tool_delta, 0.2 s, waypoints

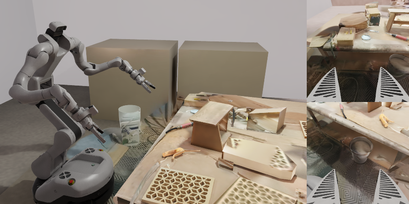R -317 785 1516, 59 80 16, 26 0 -97, 119. L -10 730 2317, 75 62 -23, -30 0 -95, 119. Base. Camera 867, 0 34 94, 100 0 0

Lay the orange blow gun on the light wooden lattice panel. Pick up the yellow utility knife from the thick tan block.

R500500500500500500500 L500500500500500500499 B510499502
